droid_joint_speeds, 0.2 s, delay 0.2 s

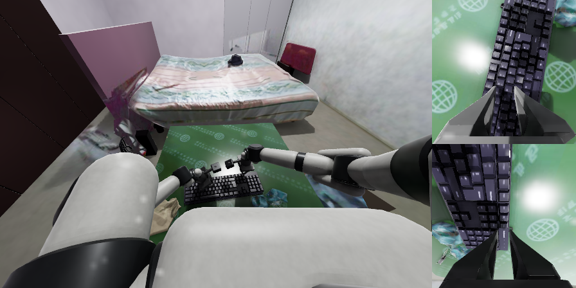R joints -36 26 -66 -85 -29 39 -62, 476 -90 55, -2 0 -100, 99 15 -2, 21. L joints 3 47 -32 -118 -8 38 -40, 412 92 48, 18 -49 -85, -93 -36 0, 34. Torso joints 398. Base. Camera 63 57 695, 71 1 -71, 1 -100 -1

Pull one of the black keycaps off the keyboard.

[0.02, -0.04, 0.02, 0.07, -0.02, -0.04, 0.00, 0.76, -0.01, -0.06, 0.00, 0.10, -0.03, -0.04, -0.02, 0.62, 0.000, 0.000, 0.000, 0.00]
